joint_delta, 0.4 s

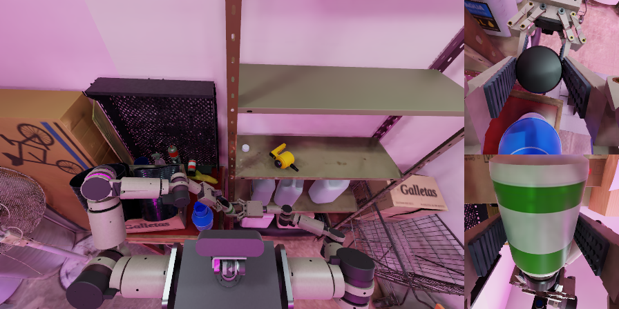R joints 137 -71 11 83 -26 27 73, 318 5 198, 0 100 -3, -100 0 -1, 53. L joints -52 88 26 -102 -151 33 7, 317 25 268, 6 -56 -83, -98 -20 7, 41. Camera -69 10 1147, 62 -2 -78, 1 -100 3

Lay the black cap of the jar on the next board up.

R500500501499501500500459 L333606546459435439032459
